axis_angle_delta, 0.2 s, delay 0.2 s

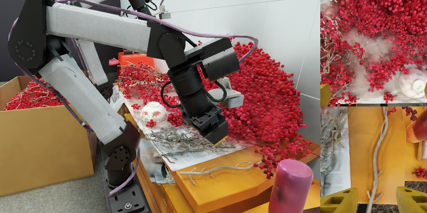R 211 -280 118, 45 1 -89, 5 -100 1, 39. L 273 259 303, 49 -2 -87, -3 -100 0, 94. Camera -50 -642 368, 32 87 -37, 94 -35 -1

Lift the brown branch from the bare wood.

right position: -0.5 0.1 -1.4; rotation: 0.22 -0.52 0.82 1.6; gripper: 3.8
